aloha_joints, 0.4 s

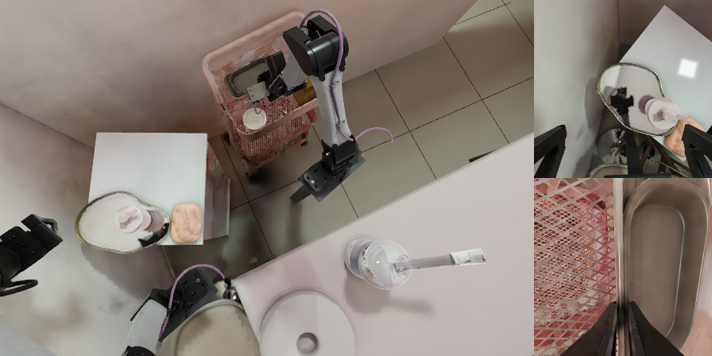R joints -12 133 47 31 -11 -92, 408 -361 12, 58 7 -81, 81 -13 57, 8. L joints 12 74 90 -80 7 12, 272 349 422, 45 -3 -89, -3 -100 1, 89. Camera 2 -3 969, 12 -14 -98, -65 -76 3
[0.212, 1.295, 1.574, -1.393, 0.119, 0.213, 1.00, -0.204, 2.330, 0.818, 0.535, -0.187, -1.607, 0.09]

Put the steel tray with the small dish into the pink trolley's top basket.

[0.212, 1.295, 1.574, -1.393, 0.119, 0.213, 1.00, -0.216, 2.375, 0.853, 0.538, -0.193, -1.618, 0.00]
